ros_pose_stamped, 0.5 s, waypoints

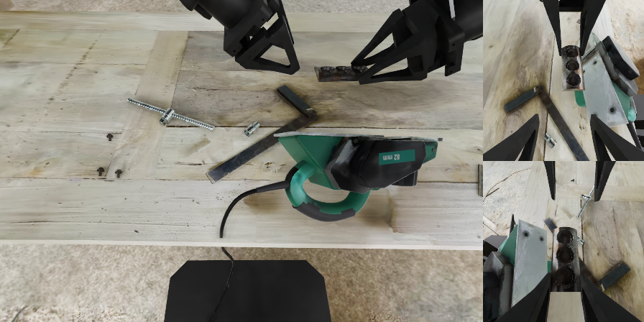R 493 -158 209, -3 78 -63, 100 4 0, 31. L 502 -44 228, 0 -75 -66, -100 -1 1, 55. Base. Camera 217 24 416, 50 0 -87, 0 -100 0
right_pose: {position: {x: 0.4928, y: -0.1583, z: 0.2088}, orientation: {x: -0.624, y: -0.651, z: -0.301, w: 0.311}}
right_gripper: {position: 0.0312}
left_pose: {position: {x: 0.5023, y: -0.0437, z: 0.2277}, orientation: {x: 0.650, y: -0.640, z: 0.289, w: 0.292}}
left_gripper: {position: 0.0551}
base: {forward: 0.0000, left: 0.0000, turn_left: 0.000}

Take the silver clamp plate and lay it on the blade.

right_pose: {position: {x: 0.4884, y: -0.2166, z: 0.2085}, orientation: {x: -0.623, y: -0.650, z: -0.302, w: 0.313}}
right_gripper: {position: 0.0181}
left_pose: {position: {x: 0.4985, y: -0.0019, z: 0.2418}, orientation: {x: 0.643, y: -0.647, z: 0.286, w: 0.295}}
left_gripper: {position: 0.0563}
